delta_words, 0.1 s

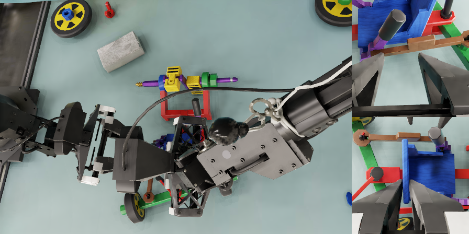R -165 588 148, -50 84 19, 10 -17 98, 6. L -258 631 192, 83 54 -13, -16 1 -99, 35. Camera 707, -25 89 37, 96 27 0

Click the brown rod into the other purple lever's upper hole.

R right 0 close 6 L right 6 up 22 away 4 tipnear 1 ccw 1 tipright 2 close 1
